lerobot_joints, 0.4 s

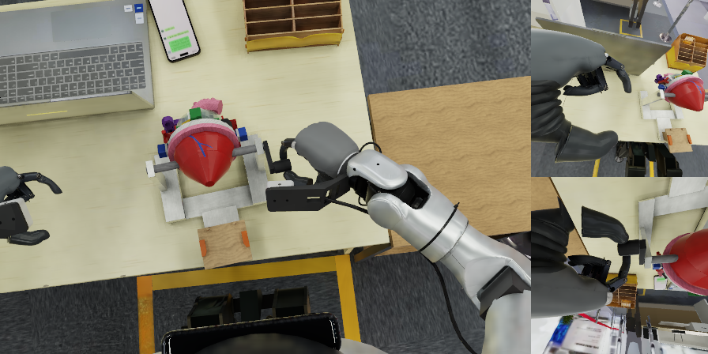R joints -26 -31 47 -97 28 22 14, 369 -106 180, 2 54 -84, 99 9 8, 18, tips 66 98 110, 65 120 142, 46 90 76, 21 106 83, 1 113 79. L joints -10 44 -12 -97 -5 -43 -10, 325 281 267, -30 -67 -68, -95 28 15, 61, tips 63 -87 117, 60 -153 127, 32 -104 59, 13 -114 66, -8 -116 61. Camera 140 -43 1233, 20 -2 -98, -12 -99 0
{"right_j1.pos": -26.1, "right_j2.pos": -31.1, "right_j3.pos": 47.1, "right_j4.pos": -96.7, "right_j5.pos": 28.5, "right_j6.pos": 21.5, "right_j7.pos": 13.7, "right_grip.pos": 19, "right_thumb_x.pos": 65.6, "right_thumb_y.pos": 98.4, "right_thumb_z.pos": 109.9, "right_index_x.pos": 65.5, "right_index_y.pos": 120.2, "right_index_z.pos": 142.4, "right_middle_x.pos": 45.7, "right_middle_y.pos": 90.5, "right_middle_z.pos": 75.7, "right_ring_x.pos": 20.7, "right_ring_y.pos": 105.8, "right_ring_z.pos": 83.1, "right_little_x.pos": 1.0, "right_little_y.pos": 113.3, "right_little_z.pos": 78.7, "left_j1.pos": -9.6, "left_j2.pos": 43.6, "left_j3.pos": -11.8, "left_j4.pos": -97.5, "left_j5.pos": -4.8, "left_j6.pos": -43.2, "left_j7.pos": -10.2, "left_grip.pos": 58, "left_thumb_x.pos": 62.7, "left_thumb_y.pos": -87.3, "left_thumb_z.pos": 116.8, "left_index_x.pos": 59.8, "left_index_y.pos": -152.9, "left_index_z.pos": 127.2, "left_middle_x.pos": 31.9, "left_middle_y.pos": -103.7, "left_middle_z.pos": 59.1, "left_ring_x.pos": 12.9, "left_ring_y.pos": -113.7, "left_ring_z.pos": 66.2, "left_little_x.pos": -8.2, "left_little_y.pos": -115.6, "left_little_z.pos": 61.1}

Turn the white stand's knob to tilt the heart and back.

{"right_j1.pos": -26.6, "right_j2.pos": -31.1, "right_j3.pos": 46.8, "right_j4.pos": -97.1, "right_j5.pos": 28.1, "right_j6.pos": 22.0, "right_j7.pos": 14.0, "right_grip.pos": 0, "right_thumb_x.pos": 65.6, "right_thumb_y.pos": 98.4, "right_thumb_z.pos": 110.0, "right_index_x.pos": 65.4, "right_index_y.pos": 119.9, "right_index_z.pos": 142.3, "right_middle_x.pos": 45.8, "right_middle_y.pos": 90.6, "right_middle_z.pos": 75.5, "right_ring_x.pos": 20.7, "right_ring_y.pos": 105.8, "right_ring_z.pos": 83.1, "right_little_x.pos": 1.0, "right_little_y.pos": 113.3, "right_little_z.pos": 78.7, "left_j1.pos": -9.6, "left_j2.pos": 43.6, "left_j3.pos": -11.8, "left_j4.pos": -97.5, "left_j5.pos": -4.8, "left_j6.pos": -43.2, "left_j7.pos": -10.2, "left_grip.pos": 61, "left_thumb_x.pos": 62.7, "left_thumb_y.pos": -87.4, "left_thumb_z.pos": 116.8, "left_index_x.pos": 59.8, "left_index_y.pos": -152.9, "left_index_z.pos": 127.2, "left_middle_x.pos": 31.9, "left_middle_y.pos": -103.7, "left_middle_z.pos": 59.1, "left_ring_x.pos": 12.9, "left_ring_y.pos": -113.7, "left_ring_z.pos": 66.1, "left_little_x.pos": -8.2, "left_little_y.pos": -115.6, "left_little_z.pos": 61.1}
